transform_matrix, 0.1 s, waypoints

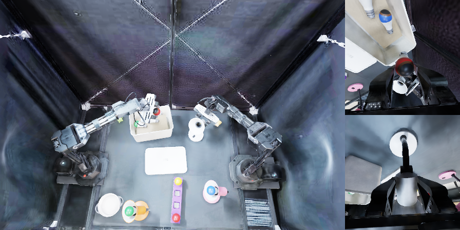R 246 -176 152, -30 25 -92, -65 -76 0, 36. L 271 76 261, 29 -34 -89, 91 -19 37, 40. Camera -219 6 1230, 44 -1 -90, 2 -100 3
right matrix: 0.700 -0.648 -0.300 0.246 -0.597 -0.762 0.251 -0.176 -0.392 0.004 -0.920 0.152; gripper: 0.036
left matrix: 0.299 0.907 0.295 0.271 0.921 -0.194 -0.339 0.076 -0.251 0.373 -0.893 0.261; gripper: 0.040

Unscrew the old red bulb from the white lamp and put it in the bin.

right matrix: 0.704 -0.645 -0.298 0.247 -0.596 -0.764 0.246 -0.177 -0.386 0.004 -0.923 0.152; gripper: 0.000
left matrix: 0.296 0.916 0.272 0.280 0.924 -0.202 -0.326 0.088 -0.243 0.348 -0.906 0.251; gripper: 0.000
